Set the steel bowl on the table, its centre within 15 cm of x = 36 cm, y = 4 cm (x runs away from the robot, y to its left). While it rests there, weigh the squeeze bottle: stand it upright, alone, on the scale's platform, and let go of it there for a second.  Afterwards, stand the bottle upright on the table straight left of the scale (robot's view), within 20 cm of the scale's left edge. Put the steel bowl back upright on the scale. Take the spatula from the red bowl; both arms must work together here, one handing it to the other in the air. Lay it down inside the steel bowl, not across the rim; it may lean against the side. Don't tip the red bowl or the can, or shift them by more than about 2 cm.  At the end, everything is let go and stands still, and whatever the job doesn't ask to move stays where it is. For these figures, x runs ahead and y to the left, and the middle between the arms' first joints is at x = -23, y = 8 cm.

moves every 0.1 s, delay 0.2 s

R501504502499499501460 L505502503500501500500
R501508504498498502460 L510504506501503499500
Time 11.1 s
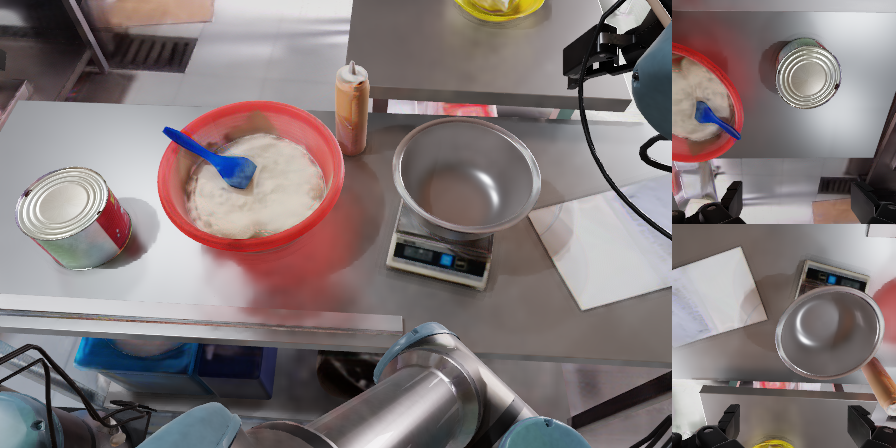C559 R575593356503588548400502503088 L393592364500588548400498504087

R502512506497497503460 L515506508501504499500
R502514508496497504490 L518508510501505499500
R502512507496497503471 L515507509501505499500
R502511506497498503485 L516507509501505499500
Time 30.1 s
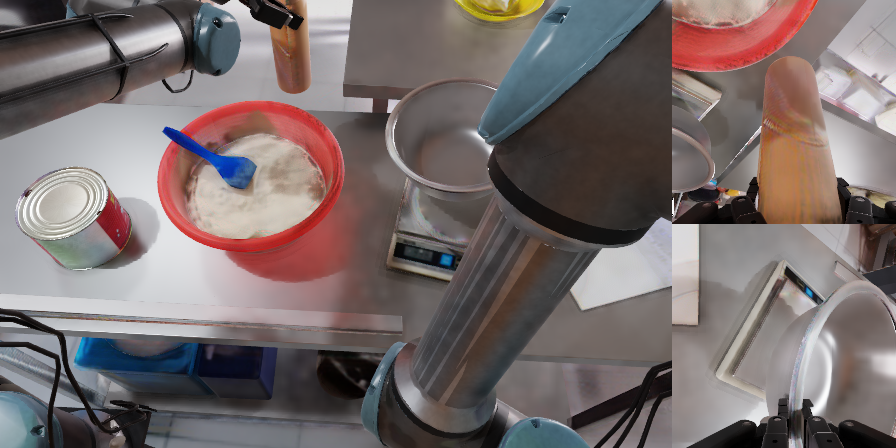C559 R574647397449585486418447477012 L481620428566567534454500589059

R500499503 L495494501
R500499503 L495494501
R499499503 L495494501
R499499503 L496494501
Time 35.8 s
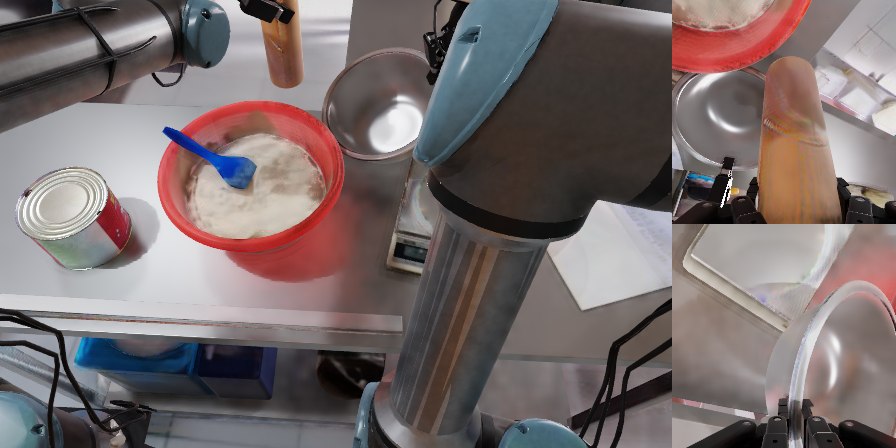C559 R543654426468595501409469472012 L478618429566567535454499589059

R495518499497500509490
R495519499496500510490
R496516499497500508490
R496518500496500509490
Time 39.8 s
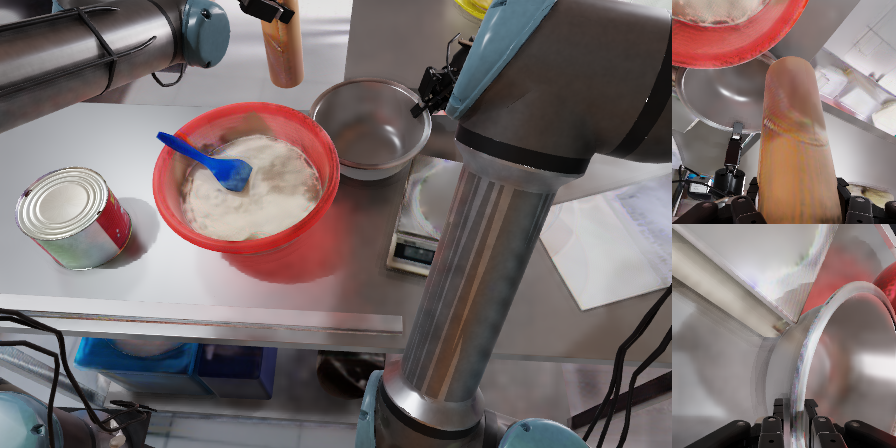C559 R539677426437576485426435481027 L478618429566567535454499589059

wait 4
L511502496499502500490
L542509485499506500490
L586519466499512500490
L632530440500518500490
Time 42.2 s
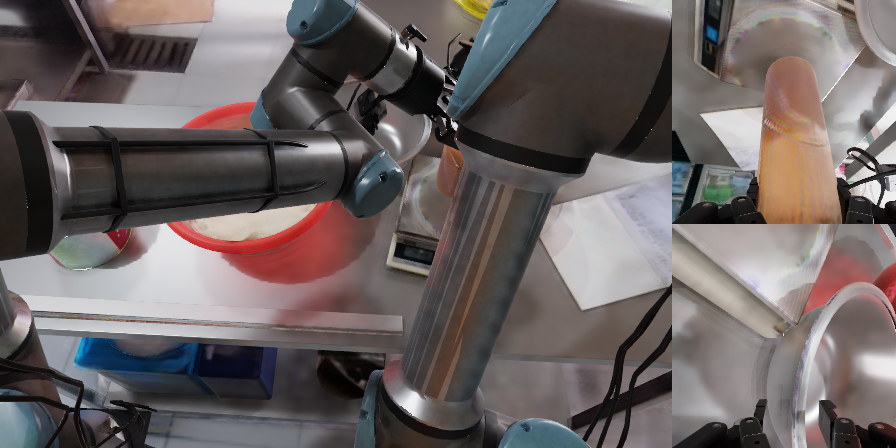C559 R539677426437576484426435481046 L553635379574567508490500599059

hold
hold
hold
hold
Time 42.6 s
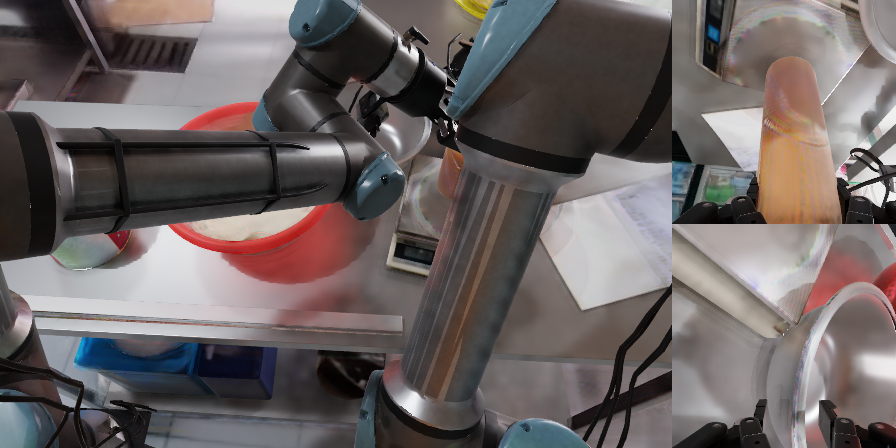C559 R539677426437576484426435481046 L553636378574567507490500600059

hold
L499504500
L499508500
L499512500
L499513500
L500513501
L500513501
L500510501
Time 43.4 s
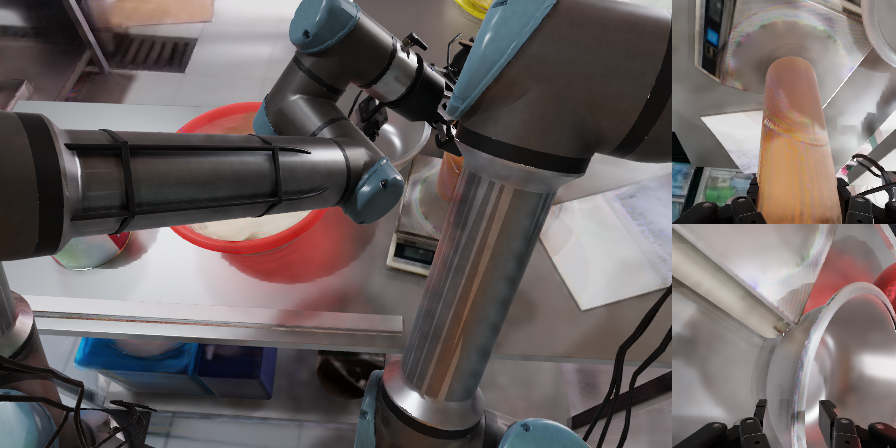C559 R539677426437576484426435481046 L553638378574567507490500600059

L500509501
L500508500
L500508500
L499508500
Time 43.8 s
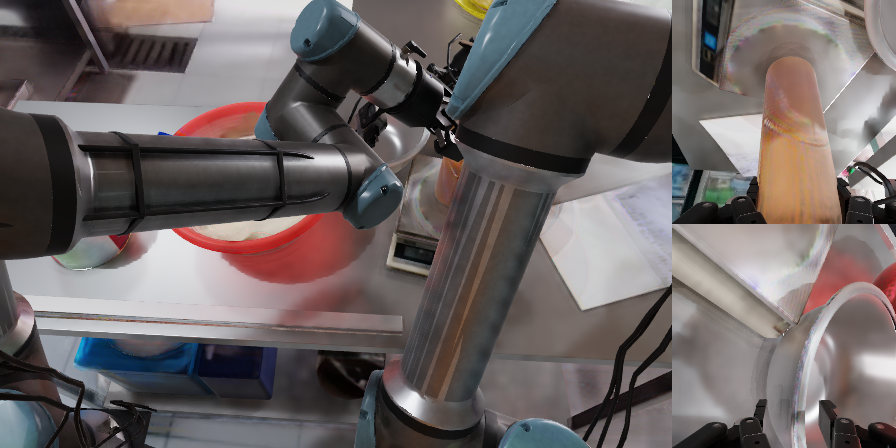C559 R539677426437576484426435481046 L553641378574567507490500600059

L499508500
L500507500
L500506500
L500505501
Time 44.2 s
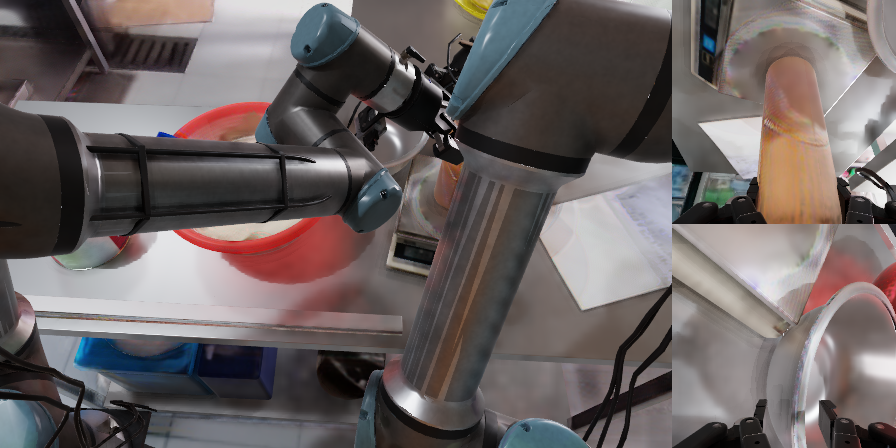C559 R539677426437576484426435481046 L553643378574567507490500600059

L500505501
L500505500
L500504500
L500503500
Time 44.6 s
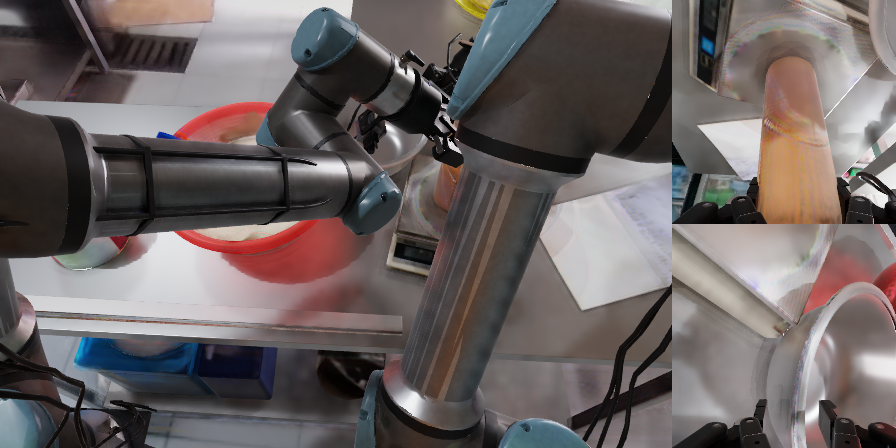C559 R539677426437576484426435481046 L553644378574567507490500600059

L500503500
L500503500
L500504500
L500504500
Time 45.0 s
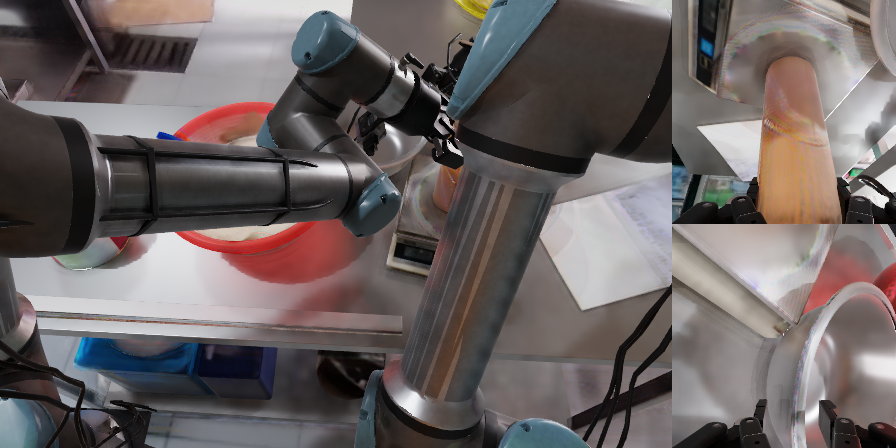C559 R539677426437576484426435481046 L553645378574567507490500600059

L500504500
L500503500
hold
hold
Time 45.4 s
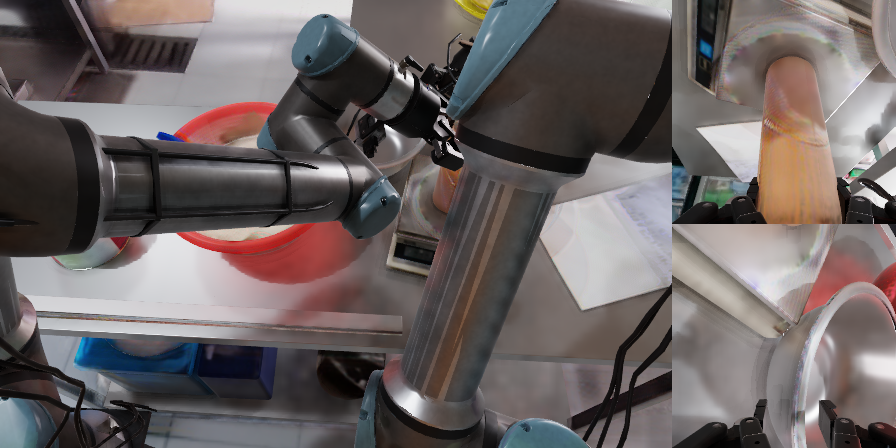C559 R539677426437576484426435481046 L553646378574567507490500600059

L499501500500500501529
L499502500500500501529
L499501500500500501529
L499501500500500501529
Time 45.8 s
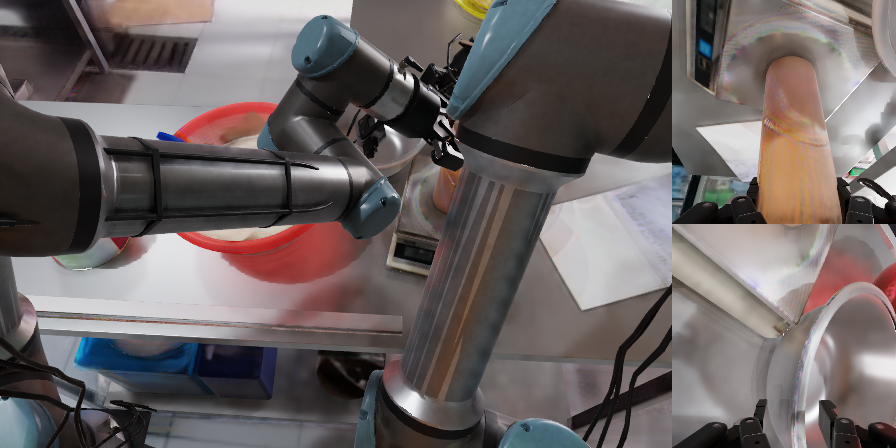C559 R539677426437576484426435481046 L553646378574566508490500600059

L500500500500500500524
L500499500500500500509
hold
hold
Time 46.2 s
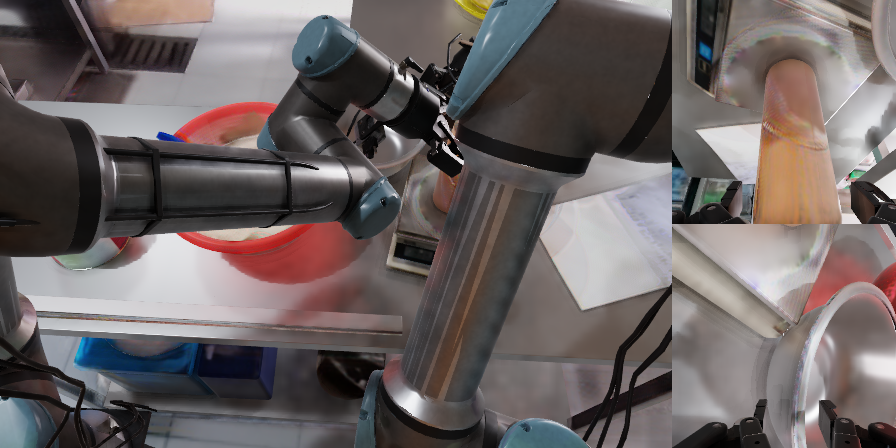C559 R539677426437576484426435481046 L553647378574567507490500600087

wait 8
L500500500500500500460
L500500500500500500460
L500500500500500500460
hold
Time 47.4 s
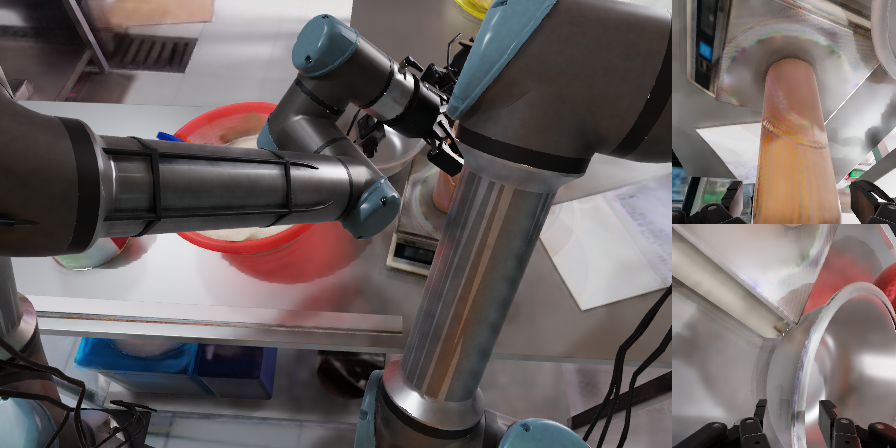C559 R539677426437576484426435481046 L553646378574567508490500600087

L500500500500500500460
L500501500500500500460
L500501500500500500460
L500501500500500500460
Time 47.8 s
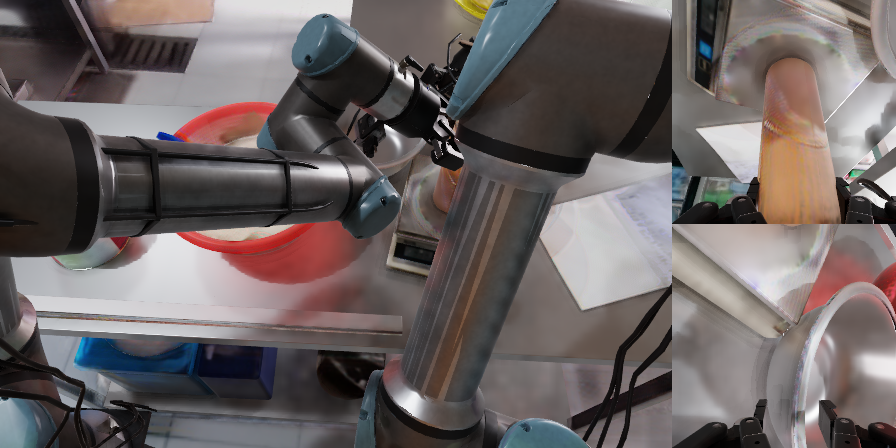C559 R539677426437576484426435481046 L553646378574567508490500600058

L500496500500500500460
L500491500
L495481499
L491472499
L485467498
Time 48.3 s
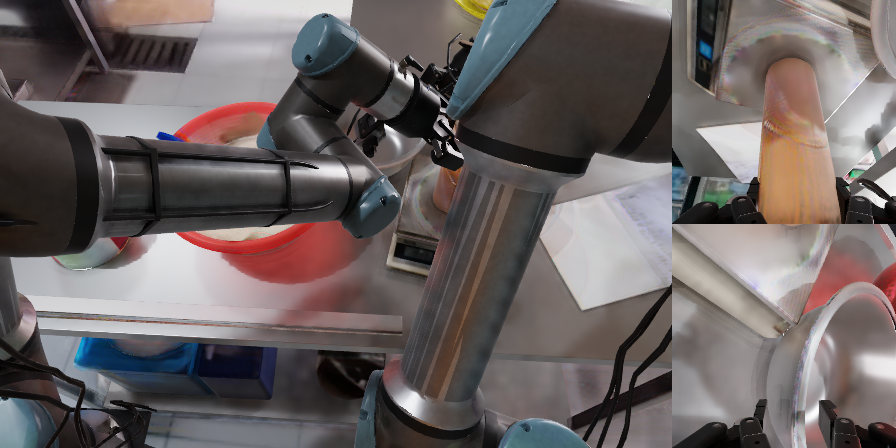C559 R539677426437576484426435481046 L553646378574567507490500600058

L480467498
L483475498
L487484499
L492490499
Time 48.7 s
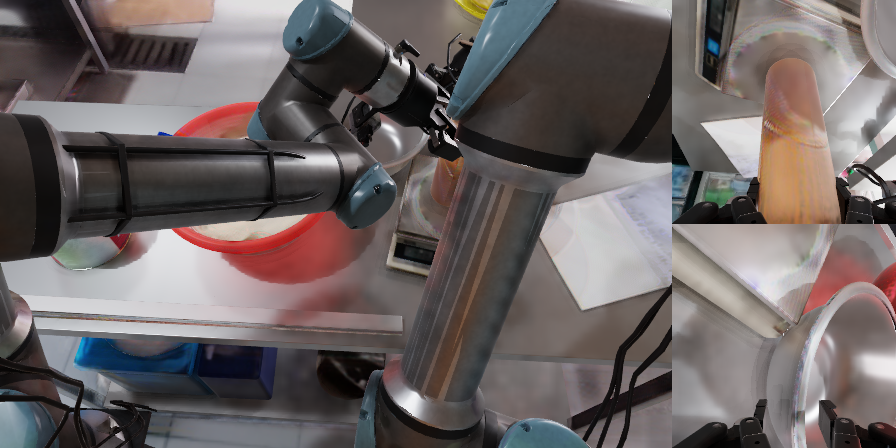C559 R539677426437576484426435481046 L550639378574567507490500600058

L496495500
L497497500
L498498500
L499498501
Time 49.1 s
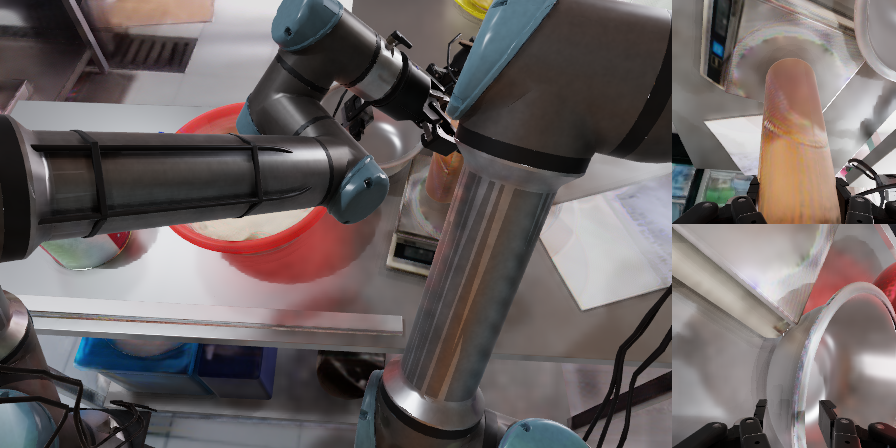C559 R539677426437576484426435481046 L548637377574567507490500600058

hold
hold
hold
hold
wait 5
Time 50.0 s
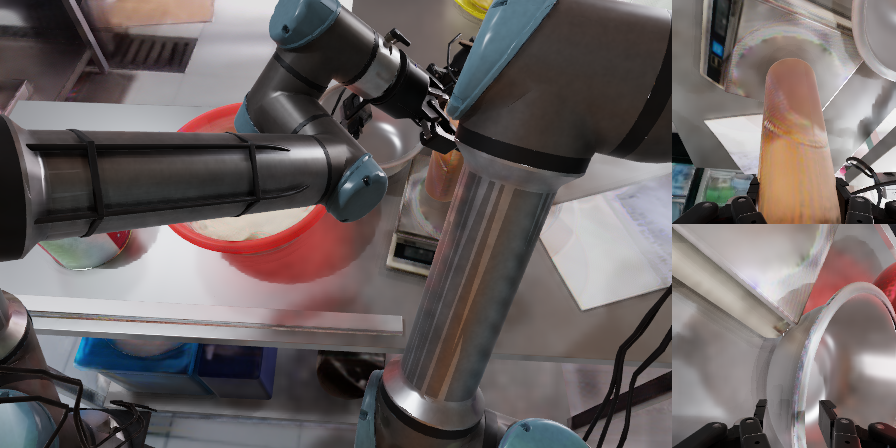C559 R539677426437576484426435481046 L548636378574567508490500600058

hold
L489504499
L463510499
L430518496
L401523491
L390527486
L402524484
L430517487
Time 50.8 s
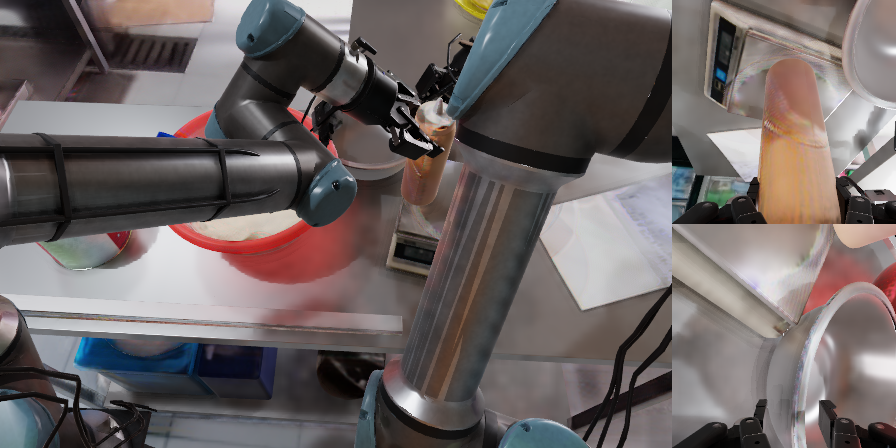C559 R539677426437576484426435481046 L531640377574567507490500600058

L456510491
L477505494
L489502497
L494501498
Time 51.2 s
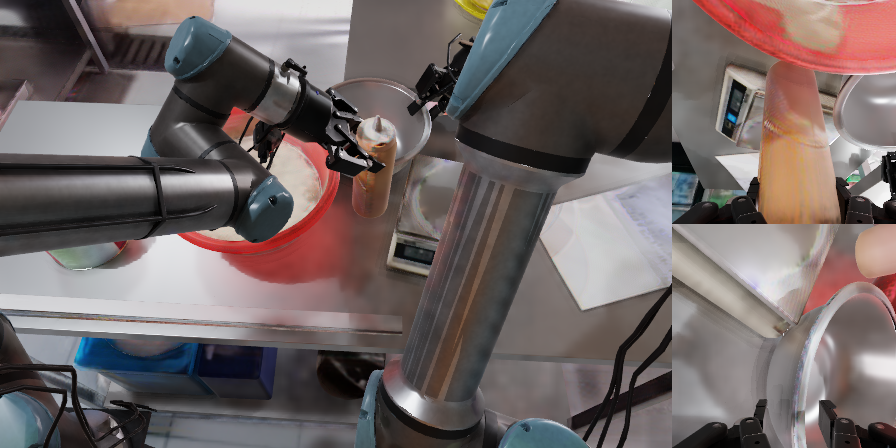C559 R539677426437576484426435481046 L515644374574567507490500600058

L497500499
hold
hold
hold
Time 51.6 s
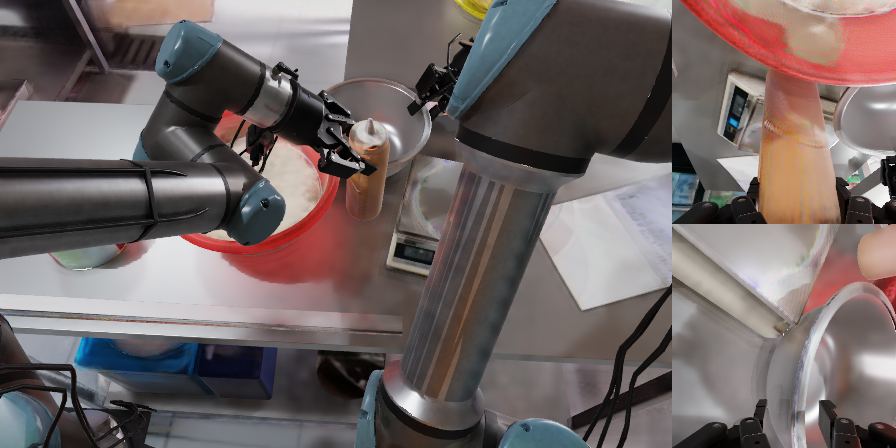C559 R539677426437576484426435481046 L513645373574567508490500600058

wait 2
L501506500
L501512500
L501518500
L500521500
L500523500
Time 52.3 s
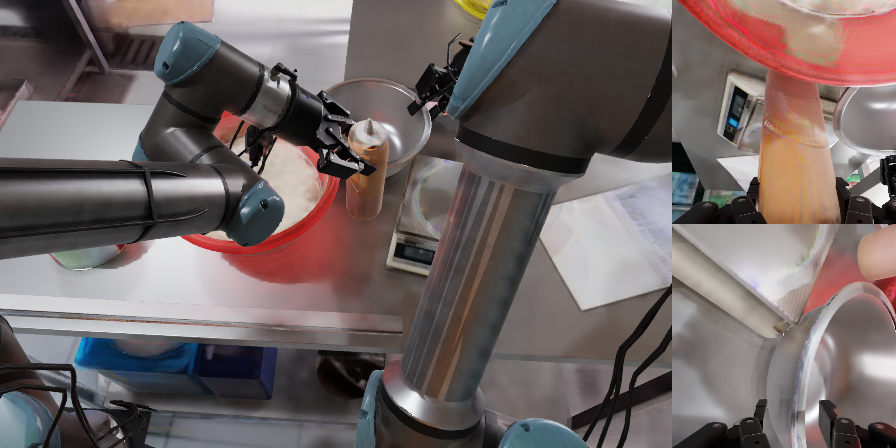C559 R539677426437576484426435481046 L513645374574567508490499600058

L500524500
L500525500
L500524500
L500524500
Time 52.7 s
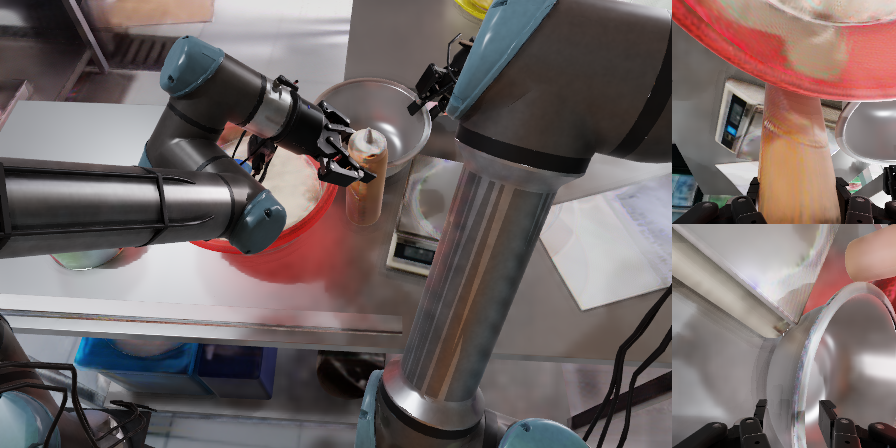C559 R539677426437576484426435481046 L513650374574567508490500600058

L500525500
L500523500
L500521500
L500519500
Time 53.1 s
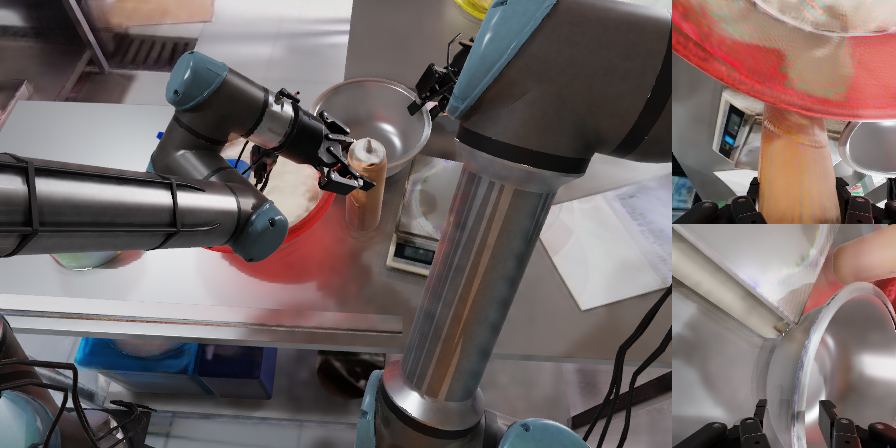C559 R539677426437576484426435481046 L513657374574567508490500600058

L500514500
L500509499
L500506499
L500504499
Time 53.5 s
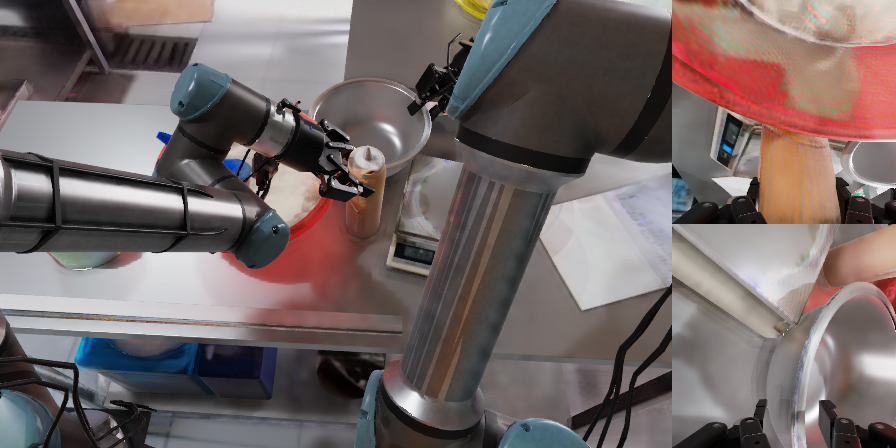C559 R539677426437576484426435481046 L513660374574567508490500600058

L500503500500500500521
L500502500500500500521
L500502500500500500521
L500501500500500500521
